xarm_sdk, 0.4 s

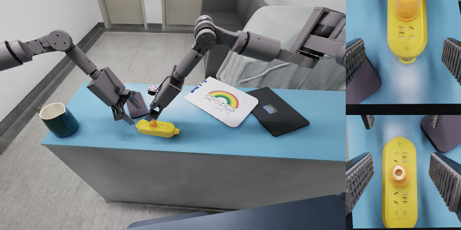R 481 19 106, 16 48 -86, 95 -32 0, 55. L 502 80 75, -16 -48 -86, -95 32 0, 74. Base. Head -8 48. Camera 58 -7 556, 66 -9 -75, -14 -99 -1
right.set_servo_cartesian([480.7, 18.9, 106.1, 179.9, -30.3, 71.7])
right.set_gripper_position(584)
left.set_servo_cartesian([502.2, 80.2, 75.3, -179.8, -30.2, -108.6])
left.set_gripper_position(777)
base.move(0.0, 0.0, 0.0)
head.move(-8.0, 47.9)

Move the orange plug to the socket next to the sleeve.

right.set_servo_cartesian([479.0, 18.0, 73.5, 179.9, -30.3, 71.9])
right.set_gripper_position(608)
left.set_servo_cartesian([493.6, 65.9, 38.9, -179.7, -30.2, -108.0])
left.set_gripper_position(850)
base.move(0.0, -0.1, 0.0)
head.move(-8.0, 47.7)
